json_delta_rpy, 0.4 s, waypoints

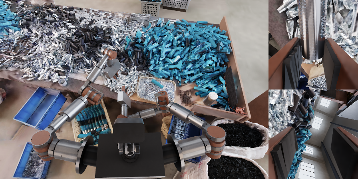R 497 47 142, 100 -1 -1, 1 37 93, 38. L 614 121 144, -7 -18 -98, 84 -55 4, 21. Camera -149 -18 1222, 51 -1 -86, -2 -100 0

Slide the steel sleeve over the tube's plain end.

{"right": {"position": {"x": 0.9, "y": -2.0, "z": 0.5}, "rotation": {"roll": -0.1, "pitch": -0.1, "yaw": 0.1}, "grip": 0.53}, "left": {"position": {"x": -16.3, "y": -64.9, "z": 15.2}, "rotation": {"roll": -4.1, "pitch": 4.8, "yaw": 39.3}, "grip": 0.00}}
